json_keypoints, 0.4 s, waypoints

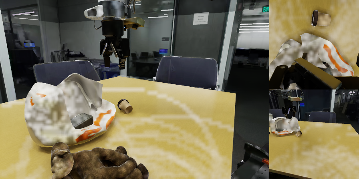R 566 268 191, -1 -3 -100, -99 -15 2, 84. Camera 21 543 275, 80 -54 -26, -55 -83 3
{"arm": {"points": [567.1, 271.8, 310.8, 617.1, 275.4, 190.1, 514.7, 260.1, 191.7]}}

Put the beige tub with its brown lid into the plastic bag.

{"arm": {"points": [580.5, 212.3, 235.2, 631.7, 214.6, 115.0, 528.2, 210.0, 115.4]}}
